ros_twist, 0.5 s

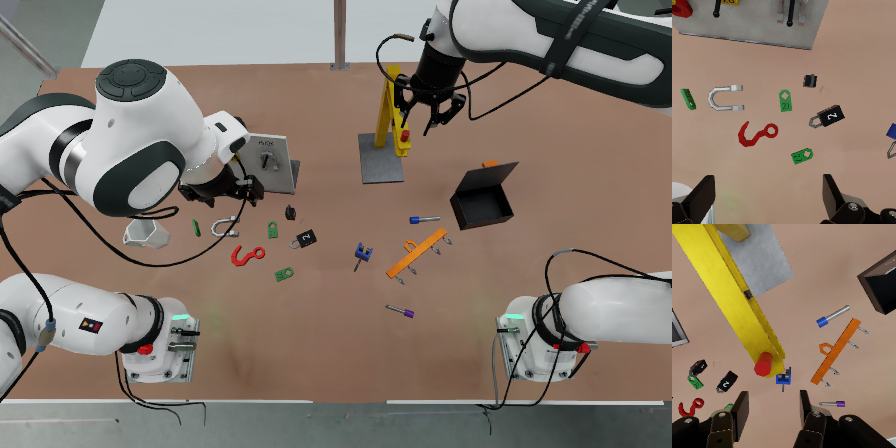R 377 -148 391, -18 12 -98, -41 -91 -3, 47. L 226 244 332, 4 0 -100, 1 -100 0, 88. Camera -53 19 935, 36 1 -93, -1 -100 -1

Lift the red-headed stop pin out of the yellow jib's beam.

right_twist: {linear: {x: 0.022, y: 0.012, z: 0.006}, angular: {x: 0.02, y: 0.04, z: -0.07}}
right_gripper: {position: 0.048}
left_twist: {linear: {x: 0.000, y: -0.001, z: 0.000}, angular: {x: 0.00, y: 0.00, z: 0.00}}
left_gripper: {position: 0.088}
